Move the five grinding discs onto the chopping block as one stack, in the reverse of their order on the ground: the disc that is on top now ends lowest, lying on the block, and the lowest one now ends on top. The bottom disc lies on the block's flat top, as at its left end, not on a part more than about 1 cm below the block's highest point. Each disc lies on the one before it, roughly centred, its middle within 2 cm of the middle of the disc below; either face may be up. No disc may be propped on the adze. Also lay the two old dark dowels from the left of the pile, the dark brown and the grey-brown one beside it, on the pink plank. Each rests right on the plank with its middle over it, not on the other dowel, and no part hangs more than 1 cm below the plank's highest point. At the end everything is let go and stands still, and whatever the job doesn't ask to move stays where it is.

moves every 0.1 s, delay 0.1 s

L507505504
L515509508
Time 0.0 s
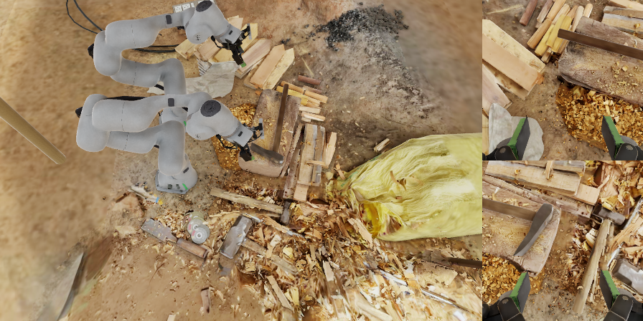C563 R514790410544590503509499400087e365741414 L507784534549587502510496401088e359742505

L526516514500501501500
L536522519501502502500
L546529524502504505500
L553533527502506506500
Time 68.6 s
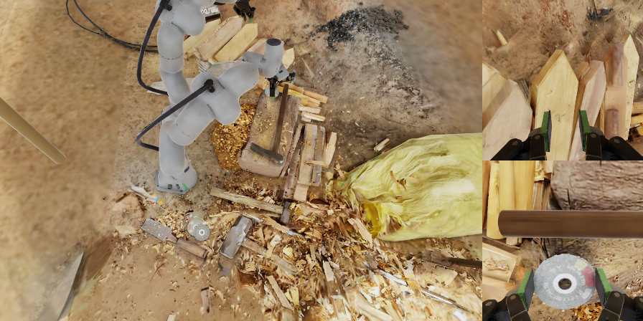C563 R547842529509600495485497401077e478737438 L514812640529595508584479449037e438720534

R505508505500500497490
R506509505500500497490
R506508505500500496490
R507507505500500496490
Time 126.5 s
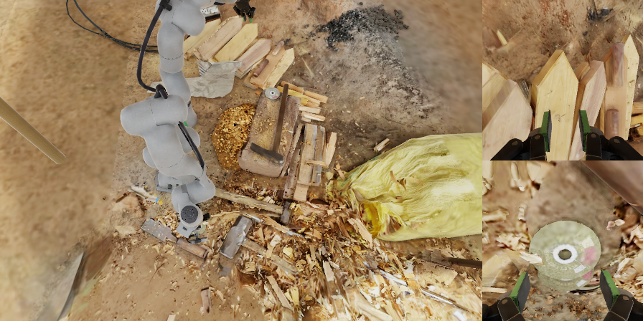C563 R446877358495598520403499477088e428715405 L514812640529595508584479449037e438720534

R494504506501497499500
R494504506501497499500
R494503505
R495503505
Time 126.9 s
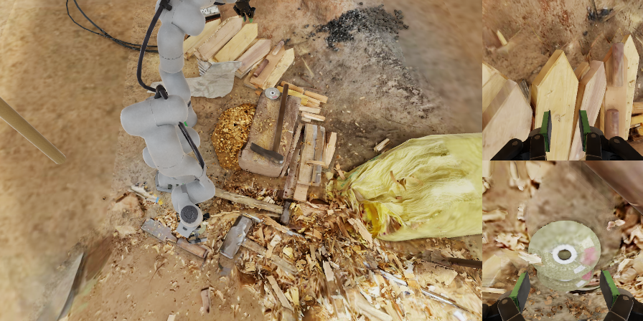C563 R445877359495598520403499476088e428715404 L514812640529595508584479449037e438720534

R495503505
R495503505
R495503505
R495503505
R495502505
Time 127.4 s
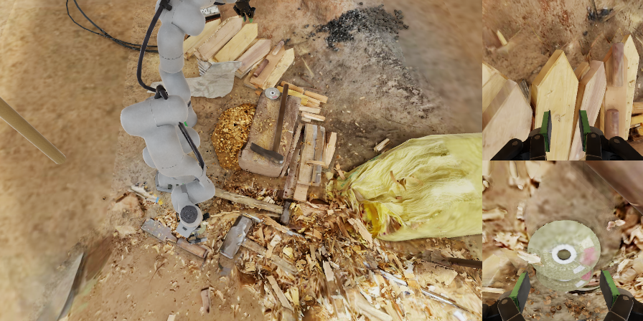C563 R445878359495598520403500475088e428716404 L514812640529595508584479449037e438720534

R497501503
R498500502
hold
hold
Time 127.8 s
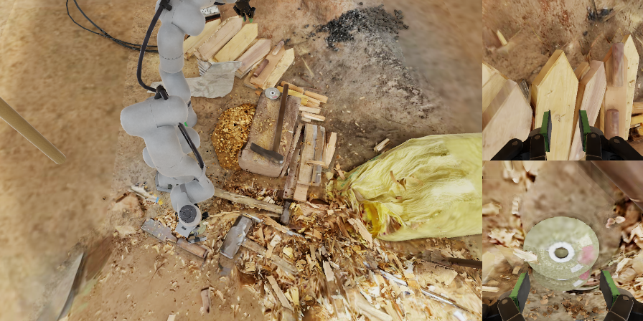C563 R444878360495598520403500474088e428716404 L514812640529595508584479449037e438720534

hold
R501502501
R502504501
R502506502
R502508502
R502508502
R503508501
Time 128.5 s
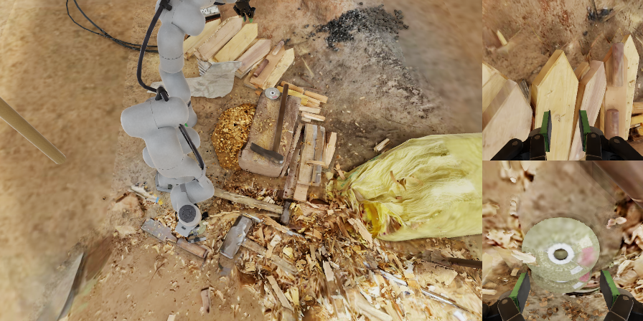C563 R444879360495598520403501474088e429716403 L514812640529595508584479449037e438720534

R503507501
R504506500
R505504500
R505502500
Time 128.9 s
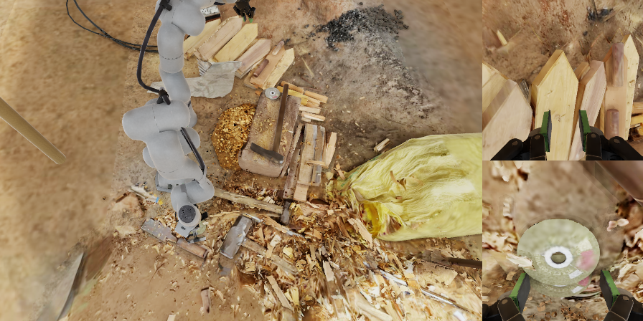C563 R443881360495598520403501474088e430716400 L514812640529595508584479449037e438720534

R506501499
R506500499
R506500499
R506500499
R506500499
R506500499
R506500499
R505500499
R503500498
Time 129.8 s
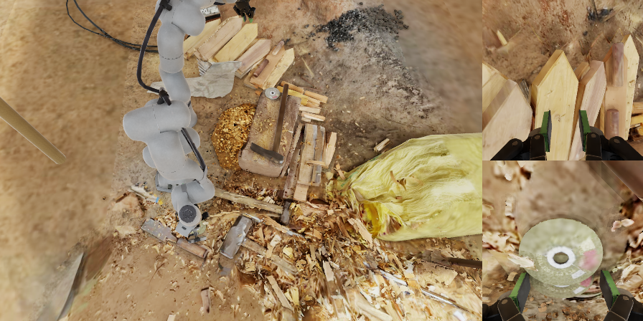C563 R444882361495598520403501474088e431717400 L514812640529595508584479449037e438720534

R501500498
R500501498
hold
hold
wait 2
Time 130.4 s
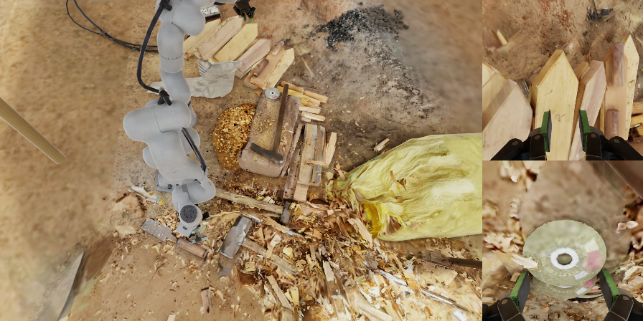C563 R445882361495598520404501474088e431717400 L514812640529595508584479449037e438720534

hold
hold
hold
hold
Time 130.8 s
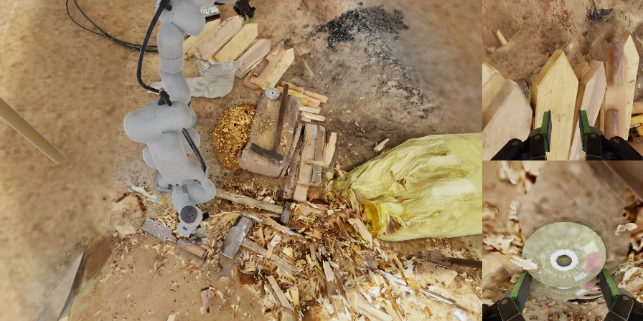C563 R445882360495598520404501474088e431717399 L514812640529595508584479449037e438720534

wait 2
R500499499
R500498497
R501499495
R501499494
R501500494
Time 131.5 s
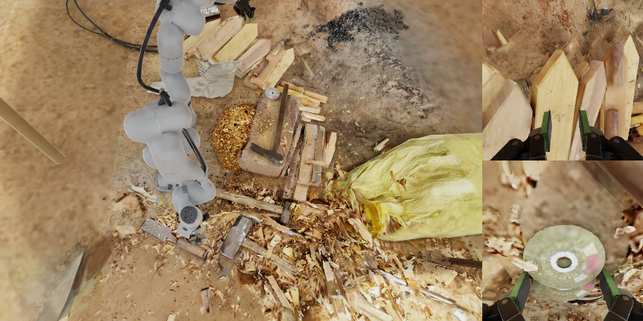C563 R445882359495598520403500474088e432717399 L514812640529595508584479449037e438720534

R501501495
R500501497
hold
hold
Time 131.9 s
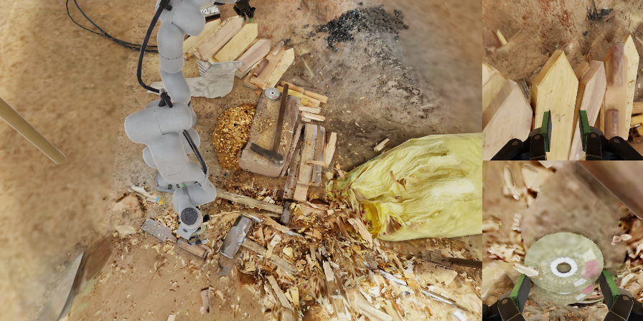C563 R445882357495598519403500474088e432717398 L514812640529595508584479449037e438720534

hold
hold
hold
hold
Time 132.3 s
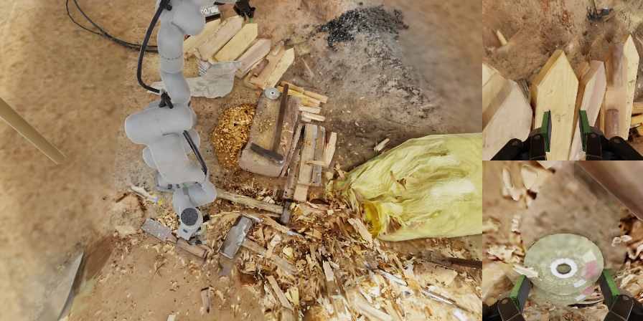C563 R445882357495598520403500474088e432717397 L514812640529595508584479449037e438720534

hold
hold
hold
hold
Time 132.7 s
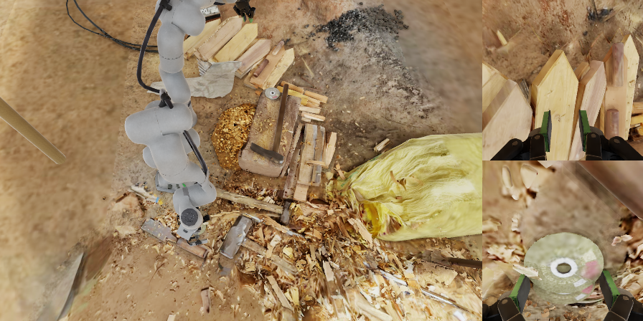C563 R445882358495598520403500474088e432717397 L514812640529595508584479449037e438720534

R500499500500500499489
R500499500500500499489
R500499500500500499490
R500500501500499500492
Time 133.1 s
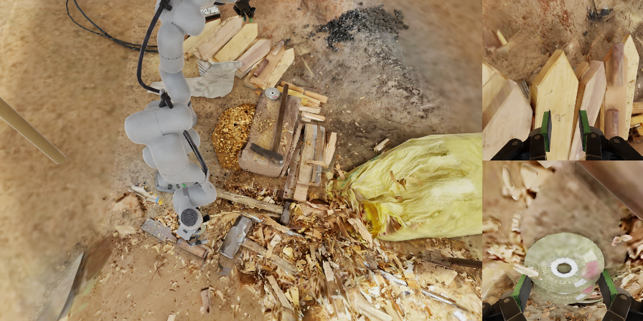C563 R445882358495598521403501475085e432717397 L514812640529595508584479449037e438720534

R500500501500499500492
R499500501500499500492
R499500501
R499500501
R499500501
R499500501
R500497500
R500495499
R501487496
R502480493
